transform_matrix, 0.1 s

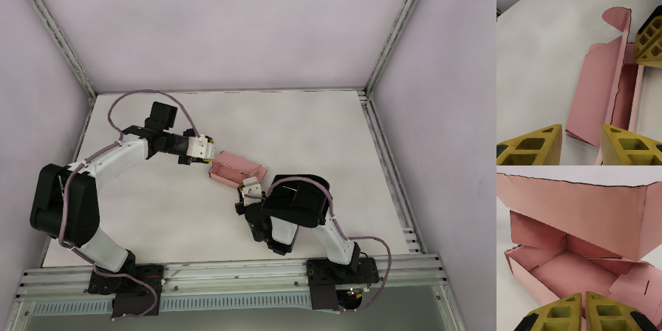R 270 -34 61, 95 26 -15, 26 -97 1, 0. L 329 64 166, 18 -77 -61, -87 16 -46, 24. Camera -179 -23 900, 53 -3 -85, -4 -100 1
right matrix: 0.142 0.261 0.955 0.270 0.046 -0.965 0.257 -0.034 0.989 0.008 -0.149 0.061; gripper: 0.000
left matrix: -0.454 -0.873 0.179 0.329 -0.614 0.161 -0.773 0.064 0.645 -0.461 -0.609 0.166; gripper: 0.024

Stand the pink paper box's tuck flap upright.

right matrix: 0.142 0.261 0.955 0.270 0.046 -0.965 0.257 -0.033 0.989 0.007 -0.149 0.061
left matrix: -0.527 -0.849 -0.020 0.318 -0.595 0.386 -0.705 0.066 0.607 -0.360 -0.709 0.154; gripper: 0.036
